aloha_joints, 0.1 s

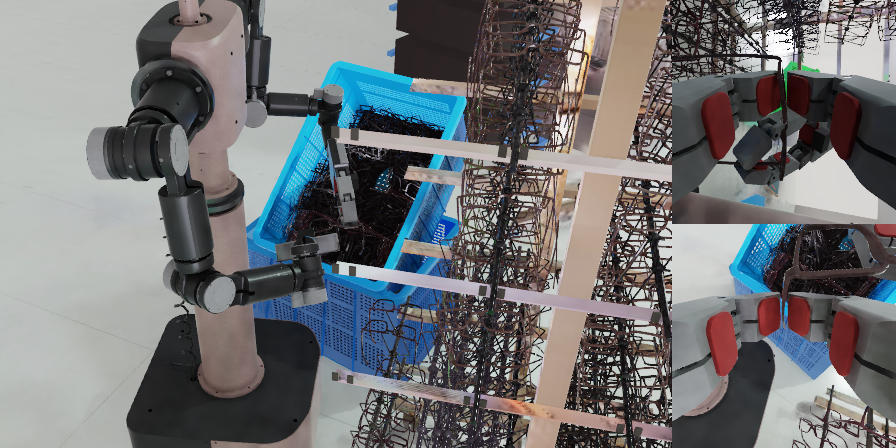R joints -84 81 -142 75 -111 46 -92, 231 57 675, -8 81 -58, 97 19 13, 10. L joints -85 -102 75 -91 -67 89 12, 337 68 744, 24 -94 -22, -6 -24 97, 8. Camera 448 -1503 1821, -8 82 -56, 100 10 0
[-1.483, -1.782, 1.307, -1.584, -1.168, 1.545, 0.203, 0.08, -1.465, 1.419, -2.479, 1.302, -1.943, 0.796, -1.600, 0.09]

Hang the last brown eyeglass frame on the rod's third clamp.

[-1.485, -1.778, 1.308, -1.585, -1.166, 1.544, 0.204, 0.08, -1.465, 1.419, -2.479, 1.302, -1.943, 0.796, -1.600, 0.09]
